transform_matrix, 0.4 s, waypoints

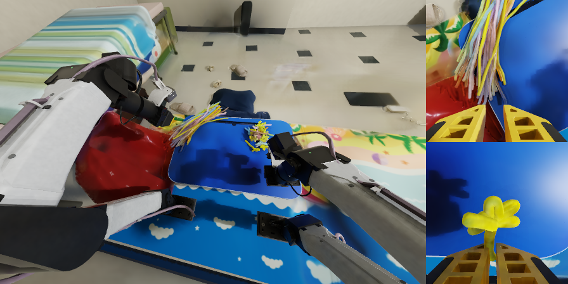R 163 -173 55, 3 -5 -100, 13 -99 5, 3. L 297 256 211, 38 -18 -91, -43 -90 0, 15. Camera 48 7 562, 43 15 -89, 17 -98 -8
right matrix: 0.992 0.125 0.027 0.163 0.126 -0.991 -0.050 -0.173 0.020 0.053 -0.998 0.055; gripper: 0.003
left matrix: 0.818 -0.431 0.382 0.297 -0.390 -0.903 -0.183 0.256 0.424 0.001 -0.906 0.211; gripper: 0.015

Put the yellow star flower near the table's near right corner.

right matrix: 0.988 0.156 -0.006 0.154 0.154 -0.984 -0.086 -0.180 -0.019 0.084 -0.996 0.027; gripper: 0.000
